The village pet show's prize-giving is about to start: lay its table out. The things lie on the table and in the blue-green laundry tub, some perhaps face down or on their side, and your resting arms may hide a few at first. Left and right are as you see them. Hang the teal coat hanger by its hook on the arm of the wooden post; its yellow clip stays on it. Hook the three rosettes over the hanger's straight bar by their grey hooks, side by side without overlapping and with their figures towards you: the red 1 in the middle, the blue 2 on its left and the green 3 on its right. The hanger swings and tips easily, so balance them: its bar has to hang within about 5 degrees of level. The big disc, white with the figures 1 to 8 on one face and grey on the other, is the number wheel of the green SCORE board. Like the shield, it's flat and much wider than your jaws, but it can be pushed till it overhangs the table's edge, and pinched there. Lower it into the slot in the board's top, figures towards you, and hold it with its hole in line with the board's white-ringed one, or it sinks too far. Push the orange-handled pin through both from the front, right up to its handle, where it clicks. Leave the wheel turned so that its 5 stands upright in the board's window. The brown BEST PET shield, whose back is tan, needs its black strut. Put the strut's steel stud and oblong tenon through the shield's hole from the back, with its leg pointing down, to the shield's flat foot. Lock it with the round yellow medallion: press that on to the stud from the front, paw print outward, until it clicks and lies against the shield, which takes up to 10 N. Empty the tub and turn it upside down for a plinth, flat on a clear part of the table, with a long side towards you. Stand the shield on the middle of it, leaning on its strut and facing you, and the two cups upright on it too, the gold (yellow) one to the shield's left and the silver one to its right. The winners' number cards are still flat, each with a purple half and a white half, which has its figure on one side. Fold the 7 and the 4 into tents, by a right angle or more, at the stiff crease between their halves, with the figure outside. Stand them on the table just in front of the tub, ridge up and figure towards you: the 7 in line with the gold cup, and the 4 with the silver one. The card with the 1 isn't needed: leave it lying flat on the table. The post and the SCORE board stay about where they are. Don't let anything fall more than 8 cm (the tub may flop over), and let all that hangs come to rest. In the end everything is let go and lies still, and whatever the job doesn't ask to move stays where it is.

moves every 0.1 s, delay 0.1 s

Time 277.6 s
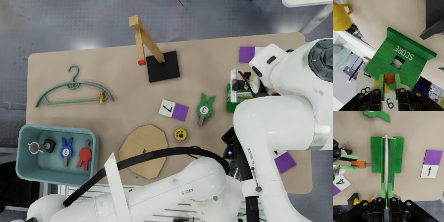C578 R540676274493600500505500600005e547589155 L533691256535550579418557501020e402627177

R499507500 L501500502
R499507500 L501500502
R499508501
R499506501
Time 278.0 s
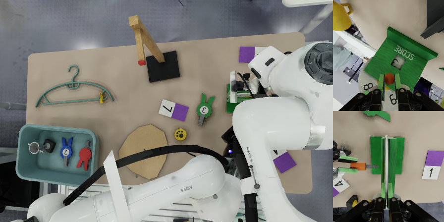C578 R539679274493600500505500600005e547589156 L533691257535550579418557501020e402627178

R499503500
hold
hold
hold
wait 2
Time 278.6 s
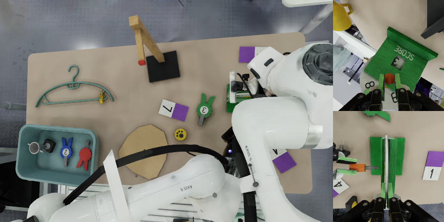C578 R539680274493600500505500600005e546589156 L533691257535551579418557501020e402627178

hold
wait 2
L500500504
R499500500 L500500506
L500500506
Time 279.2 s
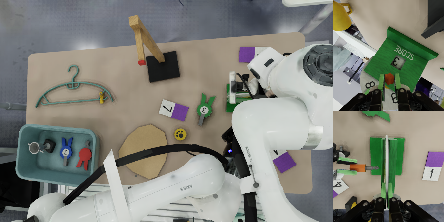C578 R539680274492600500505500600005e547589156 L533691258535551579418557501020e402628178

L501500505
L501499505
L501500505
L500501506
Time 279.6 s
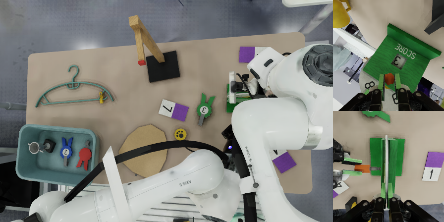C578 R539680274492600500505500600005e547589156 L533691260535550579418557501020e402629179

L500501506
L500502506
L501502506
L501501506
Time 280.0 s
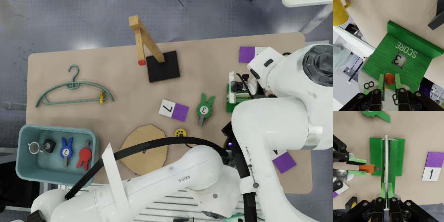C578 R539680274492600500505500600005e547589156 L533691262536550579418557501020e402630180

L500501505
L500501506
L500501506
L500502506
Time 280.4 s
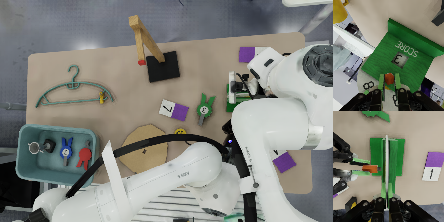C578 R539680274492600501505500600005e547589156 L534691264536550579418557501020e402631180

L500502506
L500502507
L500502506
L500501503
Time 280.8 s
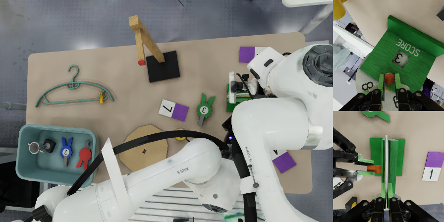C578 R539680274492600501505500600005e547589156 L534691267536550579418557501020e403633181

hold
hold
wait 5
R500500500499500500515 L499501501500500500520
R500500500499500500515 L499501501500500500520
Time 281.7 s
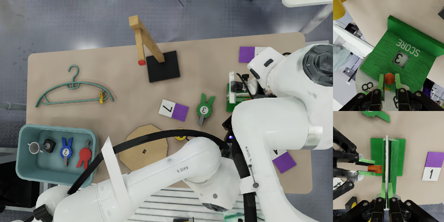C578 R539680274492600500505500600005e547589156 L534691267536551579418557501020e403633181

R500500500499500501514 L499501501500500500520
R500500502501500501505 L501500499500500500514
L501499498500500500505
hold
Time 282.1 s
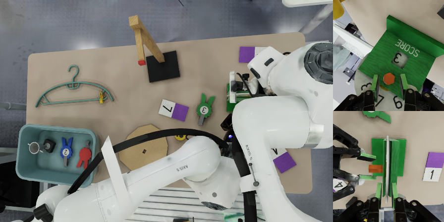C578 R539680274491600500505501600020e546589156 L534691267536551579418557501040e403633181

hold
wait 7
R502501500500500505500 L499496489
R504502500501500509500 L499492481
R506502500501500511500 L498490478
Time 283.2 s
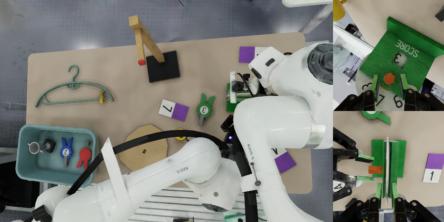C578 R539680274487599500505501600020e547589156 L534690265536551578418557501040e403632181

R503502500501500508500 L497493485
R502502500501500512500 L498500495
R505504500501500516500
R507504500500500512500
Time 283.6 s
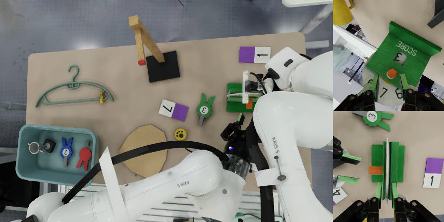C578 R541681273471596501505500600020e548589156 L533688260535551578417556501040e402627178

R503504501500499510500
R497503502501499511500
R505504501501500512500
R508504500501500512500
